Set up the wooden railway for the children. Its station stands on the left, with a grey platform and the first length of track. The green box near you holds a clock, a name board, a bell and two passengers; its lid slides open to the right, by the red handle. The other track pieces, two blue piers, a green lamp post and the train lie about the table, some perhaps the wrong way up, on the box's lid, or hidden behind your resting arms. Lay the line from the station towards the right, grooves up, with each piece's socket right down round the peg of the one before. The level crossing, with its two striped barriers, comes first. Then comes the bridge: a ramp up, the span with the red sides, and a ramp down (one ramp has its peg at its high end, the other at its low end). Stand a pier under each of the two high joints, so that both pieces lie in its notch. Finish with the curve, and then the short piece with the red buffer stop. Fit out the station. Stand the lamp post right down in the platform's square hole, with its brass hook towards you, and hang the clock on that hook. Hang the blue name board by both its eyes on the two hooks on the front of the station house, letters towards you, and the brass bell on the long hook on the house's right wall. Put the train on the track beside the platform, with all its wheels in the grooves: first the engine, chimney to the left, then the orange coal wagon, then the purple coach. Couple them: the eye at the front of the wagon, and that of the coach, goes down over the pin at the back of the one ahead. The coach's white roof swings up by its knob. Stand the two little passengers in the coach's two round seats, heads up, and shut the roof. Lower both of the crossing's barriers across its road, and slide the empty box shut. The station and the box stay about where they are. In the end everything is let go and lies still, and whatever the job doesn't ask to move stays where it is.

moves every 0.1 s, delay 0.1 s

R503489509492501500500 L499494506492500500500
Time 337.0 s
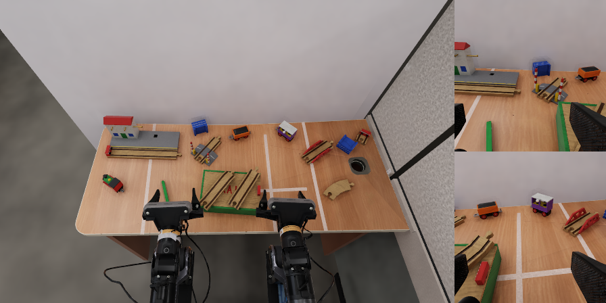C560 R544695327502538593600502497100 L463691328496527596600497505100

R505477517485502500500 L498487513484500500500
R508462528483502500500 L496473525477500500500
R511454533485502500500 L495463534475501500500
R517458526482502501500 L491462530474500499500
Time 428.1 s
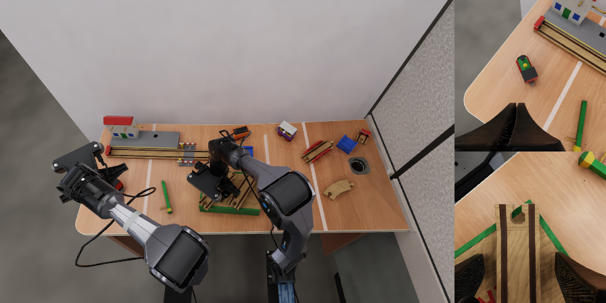C560 R491712333484597480421499561068 L413676326474589538582500557001

R500500500500500500460
R500500500500500500474
R500500500500500500489
R500500500500500500489
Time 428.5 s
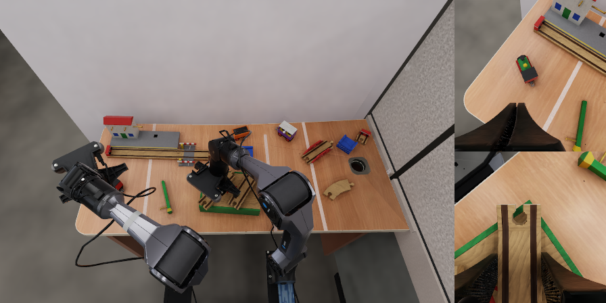C560 R491712333484597480421499561040 L413676326474589538582500557001

R500500500500500500489
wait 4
R502489508500505499490
R504478516501510499490
R508480536503522496490
R513487553504532494490
R516495563505539492490
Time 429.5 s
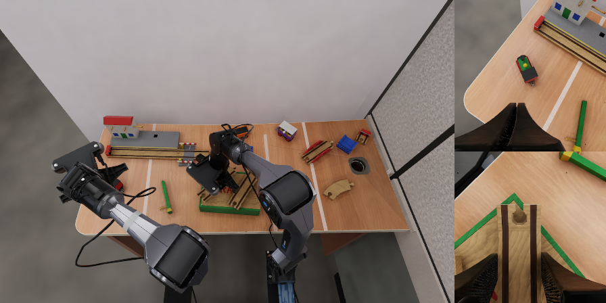C560 R491708339482597484430499571040 L413676326474589538582500557001

R518499566505541492490
R518500566505541492490
R517499567506541492490
R516506560504537492490
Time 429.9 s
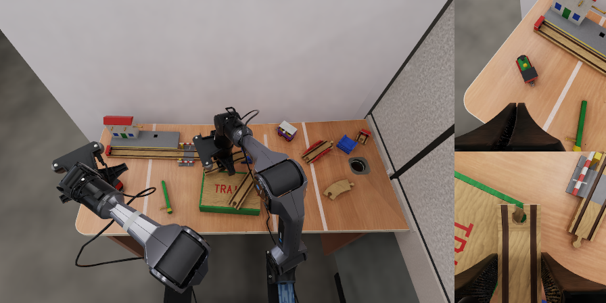C560 R495708360486599496467499595040 L413676326474589538582500557001

R516514553502533491490
R510523533500521493490
R503528517499511495490
R500517507500504498490
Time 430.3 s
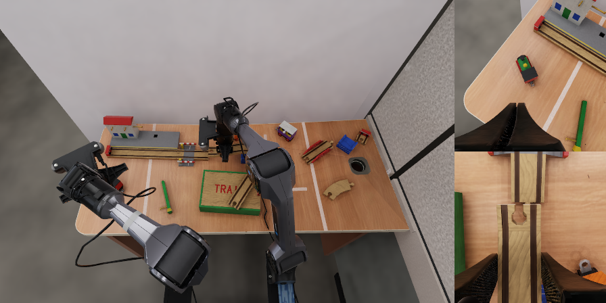C560 R499715375494600500499500600040 L413676326474589538582500557001

R500506506
R500498506
R501496505
R501496504
